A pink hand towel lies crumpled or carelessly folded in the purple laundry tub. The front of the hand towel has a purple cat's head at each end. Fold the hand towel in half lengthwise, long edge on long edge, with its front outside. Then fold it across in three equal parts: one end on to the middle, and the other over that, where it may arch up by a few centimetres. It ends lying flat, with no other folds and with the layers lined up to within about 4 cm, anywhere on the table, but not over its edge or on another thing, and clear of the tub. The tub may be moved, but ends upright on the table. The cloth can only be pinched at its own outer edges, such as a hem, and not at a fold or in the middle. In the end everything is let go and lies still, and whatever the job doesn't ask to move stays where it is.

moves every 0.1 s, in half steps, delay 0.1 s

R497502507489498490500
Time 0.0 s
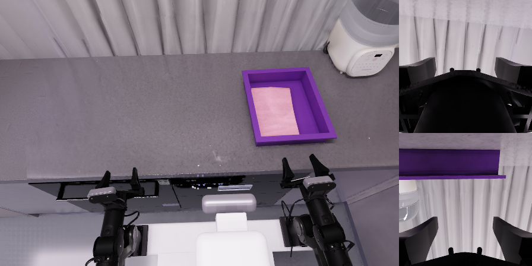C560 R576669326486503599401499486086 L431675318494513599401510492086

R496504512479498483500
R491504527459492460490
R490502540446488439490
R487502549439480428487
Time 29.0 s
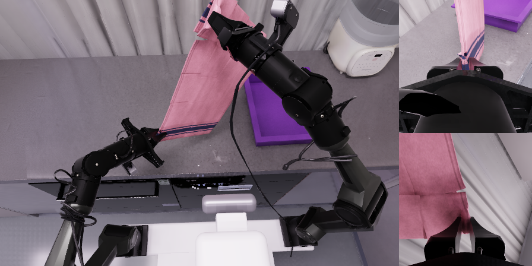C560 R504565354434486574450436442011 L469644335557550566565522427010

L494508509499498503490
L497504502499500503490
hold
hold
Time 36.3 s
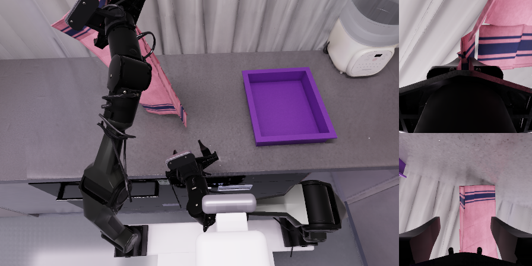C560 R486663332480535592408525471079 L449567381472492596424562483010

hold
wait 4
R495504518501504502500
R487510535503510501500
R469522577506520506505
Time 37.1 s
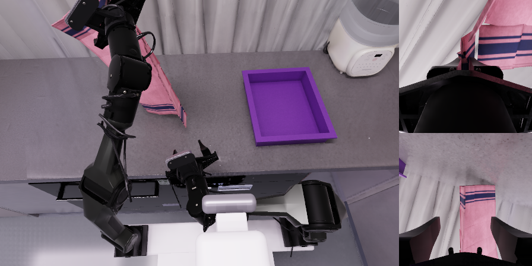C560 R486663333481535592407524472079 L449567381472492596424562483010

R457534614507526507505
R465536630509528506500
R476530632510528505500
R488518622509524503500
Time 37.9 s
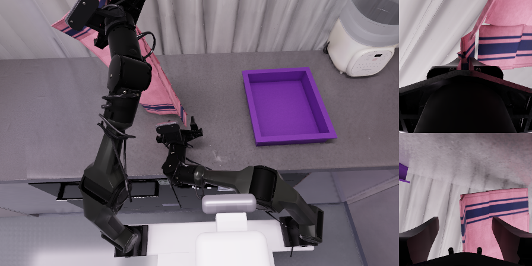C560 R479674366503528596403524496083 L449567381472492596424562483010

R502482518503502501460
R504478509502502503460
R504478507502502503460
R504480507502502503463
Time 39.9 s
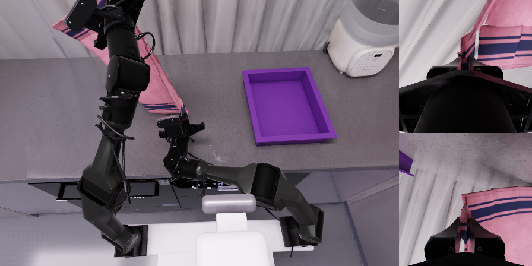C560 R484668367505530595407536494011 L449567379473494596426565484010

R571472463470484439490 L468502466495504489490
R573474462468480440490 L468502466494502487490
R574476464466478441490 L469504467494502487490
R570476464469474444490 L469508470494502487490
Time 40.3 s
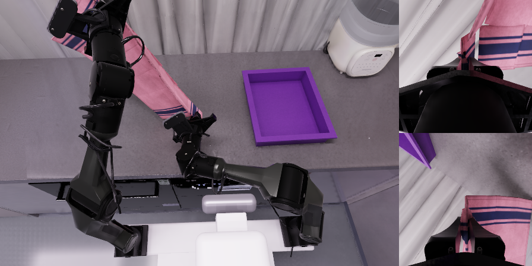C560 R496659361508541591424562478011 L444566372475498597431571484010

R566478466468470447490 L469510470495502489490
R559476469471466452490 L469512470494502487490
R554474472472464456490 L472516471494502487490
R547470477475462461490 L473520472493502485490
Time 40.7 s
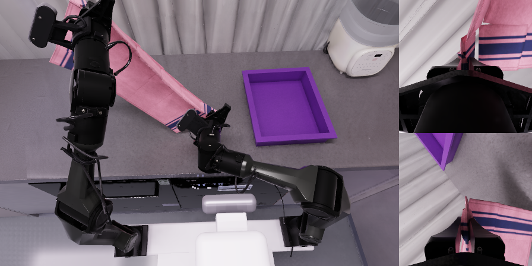C560 R508651357507550586444574462011 L439566366476501597435575483010

R539468479476458463490 L474522474491502487490
R532464484481456467490 L474524474491502487490
R526462485483454470490 L474528474491502487490
R517458489488454474490 L471542474487502484490
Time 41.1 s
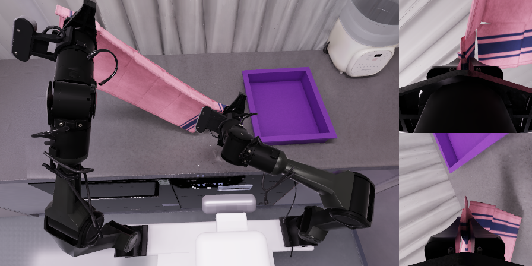C560 R522639353501558581471578444011 L433569359477507597443580481010

R510458493492454477490 L470552472484502482490
R502466499494458480490 L468580469476500478490
R495472503496460483490 L465604465470500472490
R485480507497466488490 L463630462464496463490
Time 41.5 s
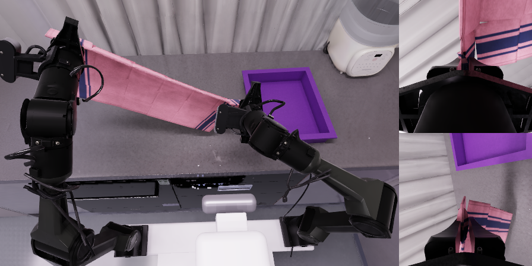C560 R530630351494561579492579439011 L427579350478520596453584472010

R479484511498468489490 L462644460461492458490
R468488516499472491490 L462654460461486451490
R460490519500472493490 L463658462461484447490
R451494520500474496490 L467656467463480443490
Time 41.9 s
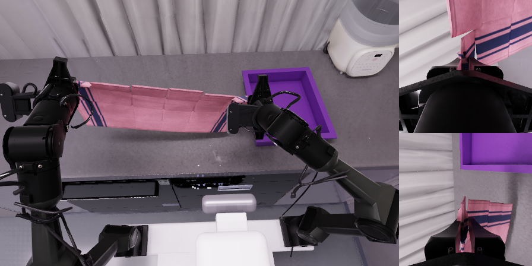C560 R533625351490561578505579439011 L420601340479544587478585452010

R445498521501476497490 L469652470465476442490
R446502523502480499490 L476622482472480454490
R447508525500484500490 L480592491479484461490
R450510525499488503490 L488556503488490477490
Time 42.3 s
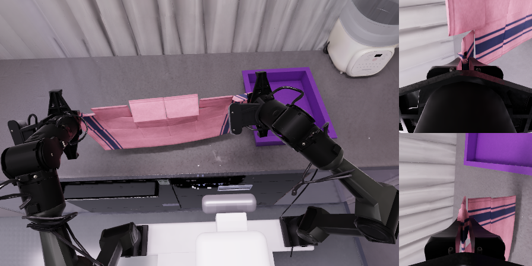C560 R531623351486561578512579440011 L416620333483561577505579439010

R451510524500490504490 L492534510491494487490
R454512525500490504490 L494524513495498492490
R454512525500492504490 L494522516495498492490
R455512522500492504490 L494522516493498493490
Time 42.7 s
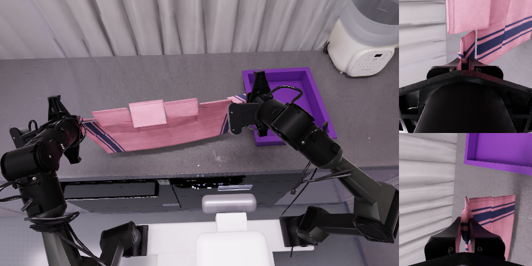C560 R531622351486561578513579440011 L415621332483562577509578438010

R455512522500492504490 L494522516493498493490
R460508519500492504490 L495520515494500494490
R467502512502492506490 L499516513495500496490
R477496505502494506490 L502510511
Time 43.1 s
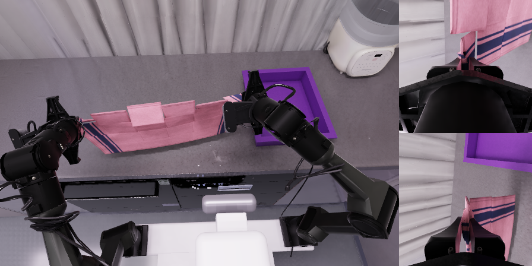C560 R528625354485562577514578439011 L414623332483563575511577437010

R486494500503494505490 L504504507
R490496499 L505500504
R494498499 L506498501
L504496500
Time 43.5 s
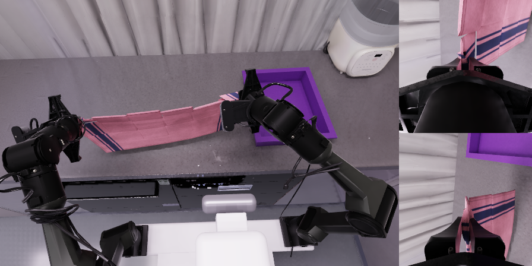C560 R526624354482561577514579441011 L413625334483565574511576435010

L504496500
L504496500
L503496501
L502498499
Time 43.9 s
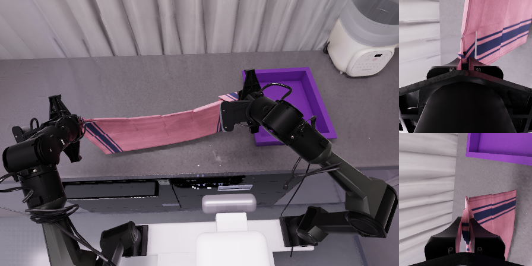C560 R526624354482561577514579441011 L414625334484565574511576435010

hold
hold
hold
hold
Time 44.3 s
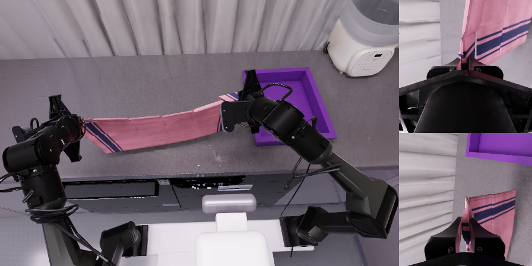C560 R526624354481561577514579441011 L414624334484565574511576436010

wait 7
R498510508496502498490 L498510508496500498490
R496520517493504497490 L496520517493502497490
R493546538487506492490 L493546538484502494490
R488570555481508486490 L489572557473504491490
R485586572477510484490 L486588574467504490490
R483592580477510486490 L487596582465504490490
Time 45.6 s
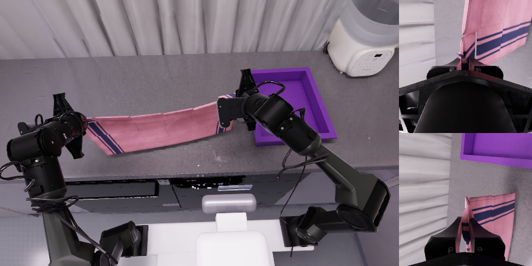C560 R525632360487567573515574435011 L413631339487571569513570430010

R484586586478508488490 L487592590466504491490
R486578588482506490490 L486576588472502494490
R483572592486504493490 L484568589476502496490
R483566592487504494490 L483566587477500498490
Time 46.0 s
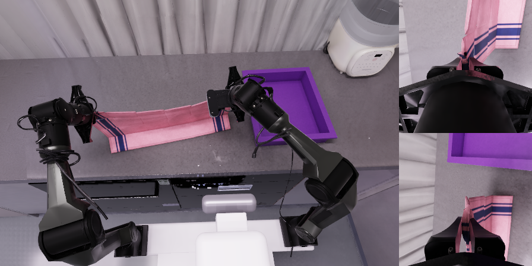C560 R522649377497576564518564425011 L410649357494585553515553417010

R483564592489502498490 L483564587480500499490
R485560591490500499490 L483560585482500498490
R487558587493500500490 L484558582484500498490
R486556585 L487556580487500499490
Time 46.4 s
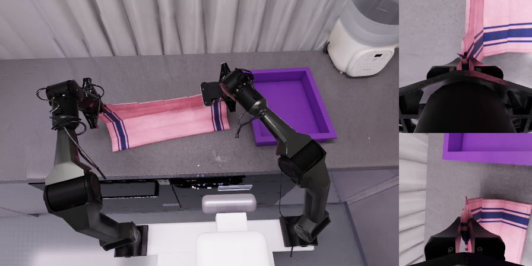C560 R519663395499580560519559421011 L407663375496590543516543411010

R486550585502498503490 L487552580491500501490
R484544586506496506490 L487546580494500502490
R483534587514496510490 L485536576
R482524586519494511490 L487526573
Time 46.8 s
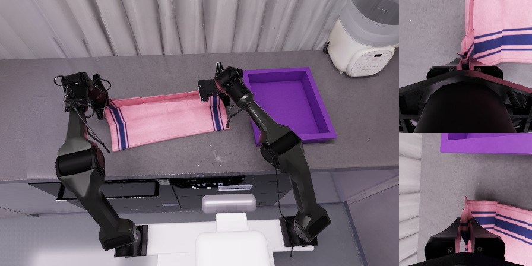C560 R516678410499580560520559422011 L404678391497592538516538409010

R485502565519496511490 L490506551502498503490
R489482545519496511490 L495488529
R493460522514498510490 L500468504
R495448508513498508490 L502454489
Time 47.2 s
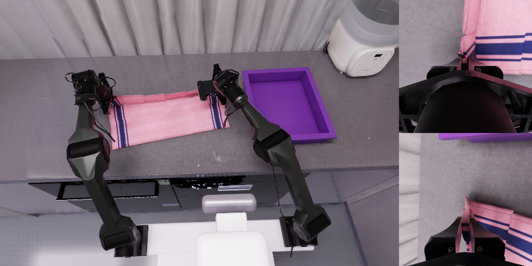C560 R515687420495576565521564426011 L402687401497592538517538409010

R498446501509500506490 L504448481
R499446498507500507490 L503448479
R501444497507500507490 L503448479
R502446496506500506490 L503448479
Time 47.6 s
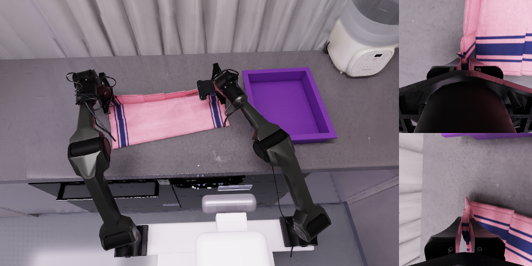C560 R514686420495576565521565427011 L402687401497592538517538409010

R501450494506500506490 L502452482
R500460496505500504490 L504462488
R500478496 L503480493
R501496497 L501496497
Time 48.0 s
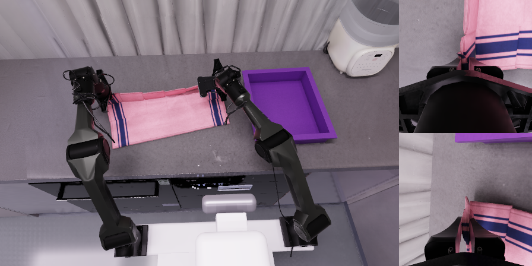C560 R514679420493573568519568429011 L403680399495592539517540410010

R499504498
R499506498
R500504500
R500504500
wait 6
R500496493498502501490 L501496490
R501488487497502499490 L503488479
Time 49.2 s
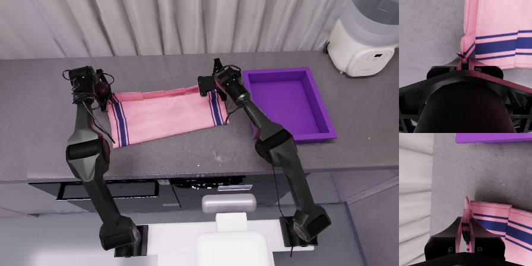C560 R514680420493574567519567429011 L403680399496592539517539409010

R505470471496504498490 L509470451503500501490
R507450455495506496490 L510450431
R506448436491508494490 L512450416510502501490
R510458427490510492490 L513458410513502501490
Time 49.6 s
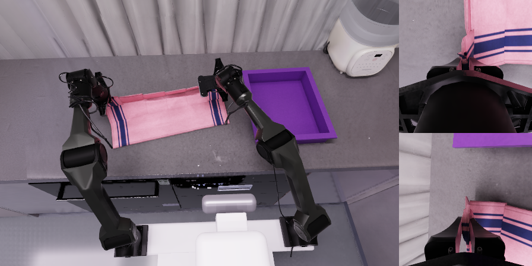C560 R515674414496576565518564426011 L405674388495592540517540410010

R516486414487514487490 L514488408518502502490
R519510409484516486490 L513512410521502503490
R518532410490516485490 L514534419525500503490
R517544413496514486490 L515546428528500503490
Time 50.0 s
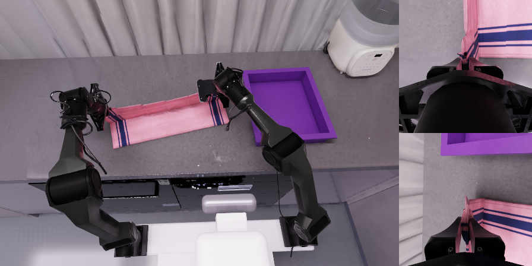C560 R517672401503580560516559421011 L408672373494588547515548413010

R510556424508510490490 L517556441530500502490
R504562436518504495490 L516564451529500505490
R498566449523502499490 L516568466527498504490
R493568459523500499490 L514570474524498504490
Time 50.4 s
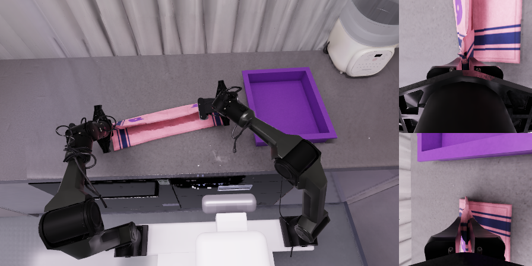C560 R519681386508577563513562423011 L412681359492578561513562423010

R493556474518498498490 L510558486518498502490
R494544483512498497490 L507544496513498501490
R500526493507500496490 L502528506506498501490
R503518498505500492490 L499518510
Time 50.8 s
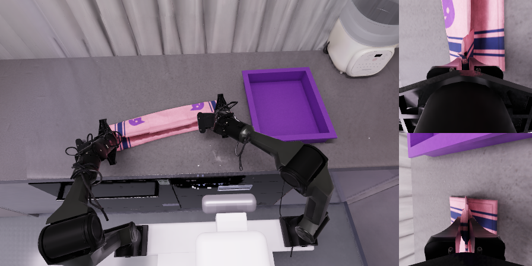C560 R518687382505572569511568428011 L414686355492573567513568428010

R507514500501500490490 L498516511
R507514500500500488490 L497516509
R507516500500500488490 L497516509
R507516500500500488490 L497516509
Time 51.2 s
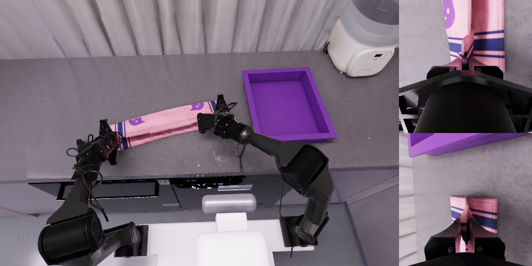C560 R517687382504571570511570429011 L414686356491572568513569429010

R509516499498502489490 L495518508
R509516499499502491490 L498516504
R507512500498502494490 L499510503
R504506500 L500506500
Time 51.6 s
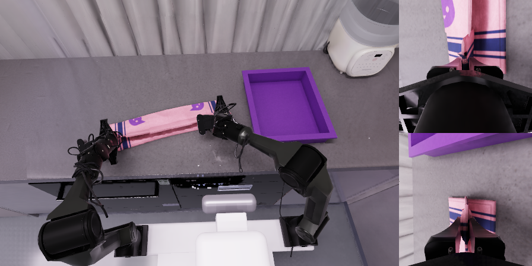C560 R518688382507571570513569429011 L414688357491573568513569428010

R504504500
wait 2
R500502500500500500514 L500500500502500499514
hold
R500500500500500500525 L500500500500500500525
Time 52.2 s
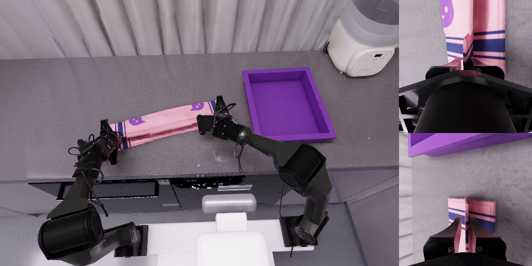C560 R518688382507571570514569429022 L414688357491573568513569428022

R502500499500500500516 L497500499500498500516
R500500500500500500508 L497500499500498500508
hold
hold
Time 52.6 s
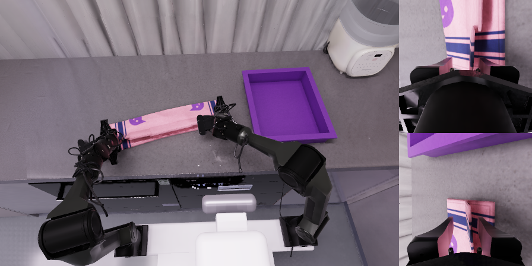C560 R518688382507571570514569429037 L414688357491573568514569428037

hold
R499468479500500500508 L503474479501502502507
R498436456500502500508 L505450461499502503507
R521420436495510518500 L504448462495514518505
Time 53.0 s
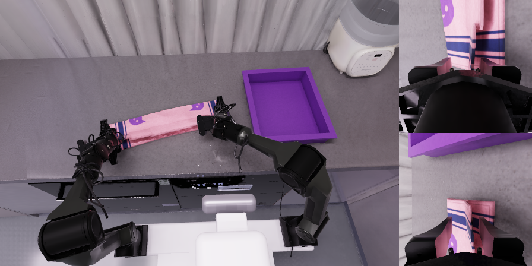C560 R518686380508571570515569429044 L415685355491572569512569429043

R543420427491520537500 L499458472487526532500
R570440428487532554500 L492474495484540549500
R586460430484540563500 L490482511481550560500
R592472433485546569500 L491488520480556568500
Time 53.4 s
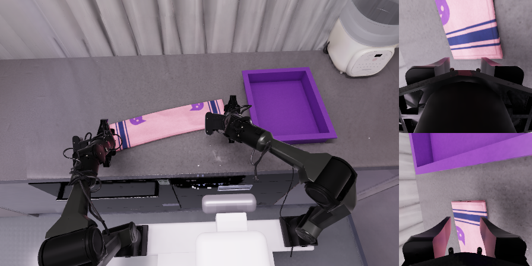C560 R529673368503575566488565425045 L413680352487574565486564424044

R585472436489548574500 L489496524478558569500
R578472437493550578500 L487498525476558570500
R573472440496552581500 L487498525476558570500
R571472444502554584500 L487496525475558571500
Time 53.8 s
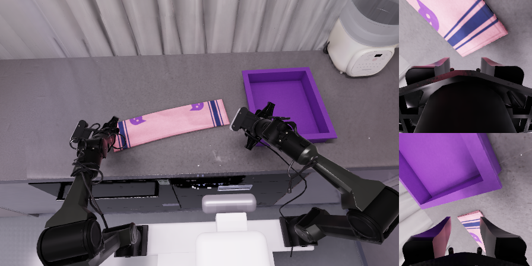C560 R548668356494578563444549433045 L412680356480576562442542430044

R571472447508556586500 L487494525475558571500
R568470451515558586500 L485494524473556572505
R566468455518560586500 L484494523473554572505
R546470472518550572500 L485516517479544559500
